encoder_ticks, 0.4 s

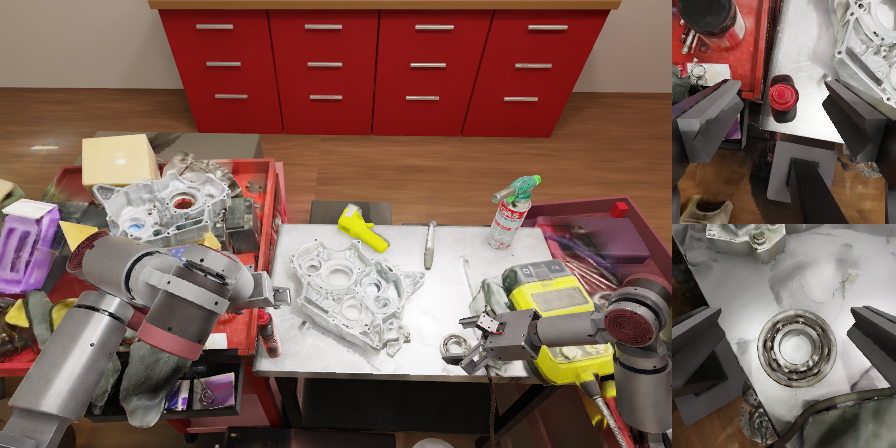R joints 129 -71 -88 -109 51 112 -19, 371 -179 53, 29 50 -82, 87 -50 0, 81. L joints -4 81 -26 -109 -81 123 -121, 368 219 183, 37 7 -93, 19 -98 1, 58. Camera -7 45 857, 66 4 -75, 4 -100 -1
3511,1241,1051,813,2626,3326,1835,81,1999,2974,1748,812,1128,3444,675,58

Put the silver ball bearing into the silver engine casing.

3504,1265,1074,806,2650,3338,1825,82,1999,2974,1748,812,1128,3444,675,60
